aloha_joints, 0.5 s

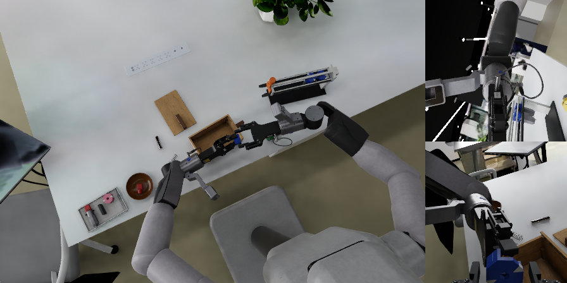R joints 25 39 -38 -86 45 15 52, 441 -10 186, 17 96 -21, 94 -22 -26, 51. L joints -64 32 113 -55 36 -54 60, 446 12 181, 9 -99 13, -29 -15 -95, 37. Camera 283 172 1120, 20 -9 -98, -41 -91 0
[-1.115, 0.551, 1.980, -0.957, 0.626, -0.950, 1.046, 0.52, 0.432, 0.676, -0.658, -1.502, 0.789, 0.254, 0.899, 0.72]

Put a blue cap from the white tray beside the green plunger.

[-1.115, 0.551, 1.980, -0.956, 0.626, -0.950, 1.046, 0.34, 0.439, 0.662, -0.666, -1.494, 0.779, 0.250, 0.895, 0.34]
